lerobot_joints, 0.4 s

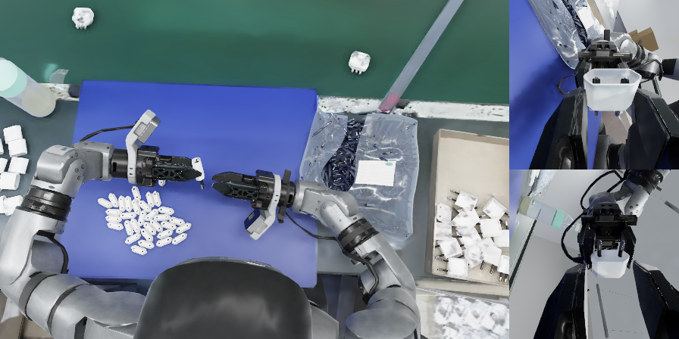R joints -28 -23 38 12 -102 -29 -50, 217 64 119, 8 98 20, -50 -14 86, 33. L joints -32 67 -23 7 -74 57 -66, 232 104 138, 1 -98 -19, -49 -16 85, 33. Camera 105 -4 725, 22 1 -97, 6 -100 0
{"right_j1.pos": -28.1, "right_j2.pos": -22.9, "right_j3.pos": 38.0, "right_j4.pos": 11.7, "right_j5.pos": -102.3, "right_j6.pos": -28.5, "right_j7.pos": -49.7, "right_grip.pos": 41, "left_j1.pos": -32.2, "left_j2.pos": 67.1, "left_j3.pos": -22.7, "left_j4.pos": 7.0, "left_j5.pos": -74.4, "left_j6.pos": 57.3, "left_j7.pos": -65.8, "left_grip.pos": 41}

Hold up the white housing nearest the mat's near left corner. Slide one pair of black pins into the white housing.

{"right_j1.pos": -30.3, "right_j2.pos": -19.0, "right_j3.pos": 40.7, "right_j4.pos": 13.9, "right_j5.pos": -101.0, "right_j6.pos": -27.0, "right_j7.pos": -48.4, "right_grip.pos": 36, "left_j1.pos": -32.3, "left_j2.pos": 67.1, "left_j3.pos": -22.8, "left_j4.pos": 7.0, "left_j5.pos": -74.4, "left_j6.pos": 57.3, "left_j7.pos": -65.8, "left_grip.pos": 0}
